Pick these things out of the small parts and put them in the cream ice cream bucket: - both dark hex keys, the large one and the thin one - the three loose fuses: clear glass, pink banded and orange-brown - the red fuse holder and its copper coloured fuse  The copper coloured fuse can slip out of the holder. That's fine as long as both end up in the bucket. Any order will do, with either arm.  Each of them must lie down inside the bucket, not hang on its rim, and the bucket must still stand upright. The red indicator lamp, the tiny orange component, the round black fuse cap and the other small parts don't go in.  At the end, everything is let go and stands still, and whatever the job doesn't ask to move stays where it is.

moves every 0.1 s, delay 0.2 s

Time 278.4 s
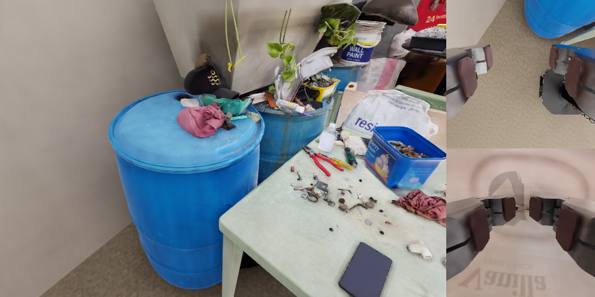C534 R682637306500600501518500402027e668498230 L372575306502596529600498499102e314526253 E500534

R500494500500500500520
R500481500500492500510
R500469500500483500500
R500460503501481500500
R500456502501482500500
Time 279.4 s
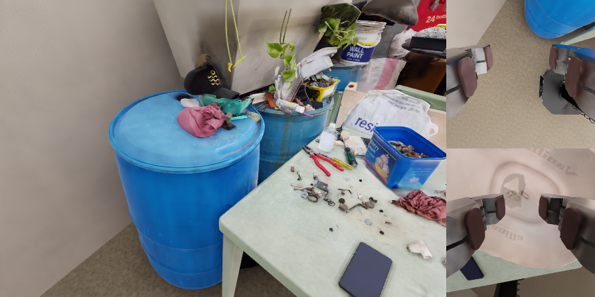C534 R682608305500600501546501411068e664495226 L372575306502596529600498499102e314526253 E500534

R477464527
R472466530
R473466530
R485481518
R496495505
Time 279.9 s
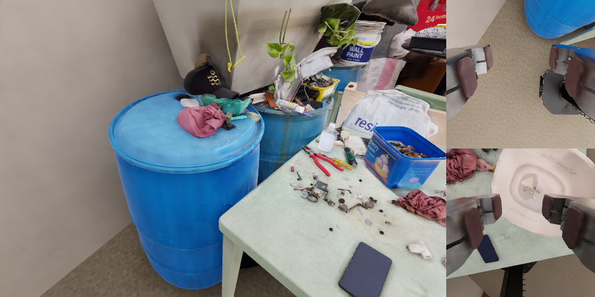C534 R673587316500600501546501411075e655486235 L372575306502596529600498499102e314526253 E500534

hold
hold
hold
R499502506e498499504
R494506521500500498500e493497516
R486514539501501496500e487495532
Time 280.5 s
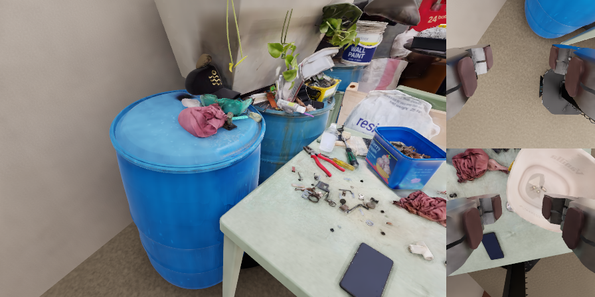C534 R670584319500600501547501412076e651483241 L372575306502596529600498499102e314526253 E500534

R475524555501501495500e482496547
R465536565500500496500e478500561
R452549570e474507570
R442560567e473514572
R433568558499498501500e473521569
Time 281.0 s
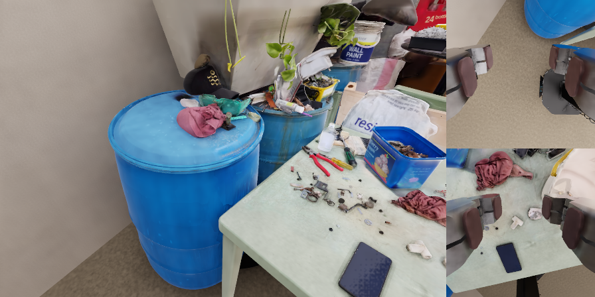C534 R658596345506600502545499411076e644483261 L372575306502596529600498499102e314526253 E500534

R430570546498498503500e475526562
R434565533498498504500e478528553
R446553521498499504500e484524539
R466533510e490516523
R487513503e496506508
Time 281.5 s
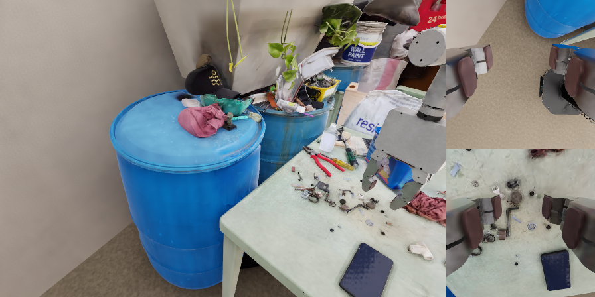C534 R625629372502600501546500411076e632493292 L372575306502596529600498499102e314526253 E500534

R498503500
hold
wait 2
R500502499500500501470
R501505498500500501470
R501504499
